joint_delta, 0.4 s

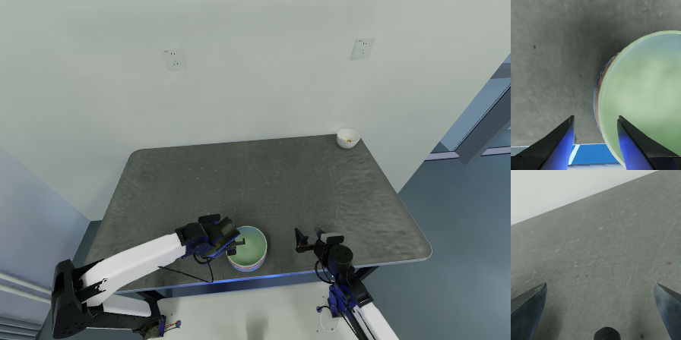R joints 16 0 0 -12 -1 24, 229 -232 120, 92 29 -27, 17 -90 -40, 85. L joints -61 80 64 -58 -15 -60, 183 70 141, 34 -10 -94, 1 -99 11, 35. Camera -120 -28 864, 66 -4 -75, -9 -100 -2

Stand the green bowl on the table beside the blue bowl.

L515524455579504518480
